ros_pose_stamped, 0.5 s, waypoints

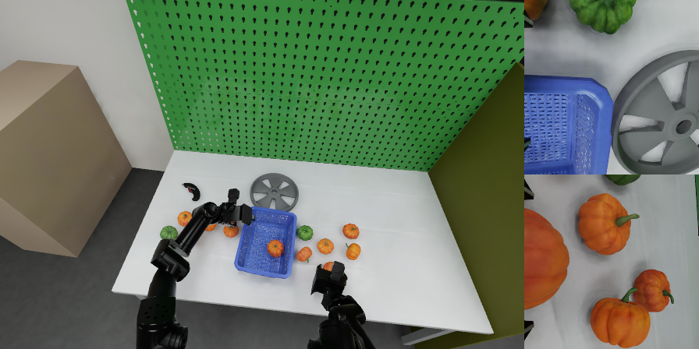R 418 -352 32, 79 -20 -57, -25 -97 0, 101. L 596 89 104, 31 -41 -86, -6 -91 41, 92. Camera -78 -29 1280, 64 4 -76, 10 -99 3
right_pose: {position: {x: 0.4182, y: -0.3518, z: 0.0322}, orientation: {x: 0.880, y: -0.111, z: 0.458, w: 0.059}}
right_gripper: {position: 0.1005}
left_pose: {position: {x: 0.5961, y: 0.0887, z: 0.1037}, orientation: {x: 0.964, y: 0.003, z: 0.162, w: 0.211}}
left_gripper: {position: 0.0922}

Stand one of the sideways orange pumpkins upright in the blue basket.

right_pose: {position: {x: 0.4184, y: -0.3525, z: 0.0333}, orientation: {x: 0.879, y: -0.111, z: 0.459, w: 0.059}}
right_gripper: {position: 0.0368}
left_pose: {position: {x: 0.5953, y: 0.0884, z: 0.1044}, orientation: {x: 0.964, y: -0.002, z: 0.164, w: 0.211}}
left_gripper: {position: 0.0030}
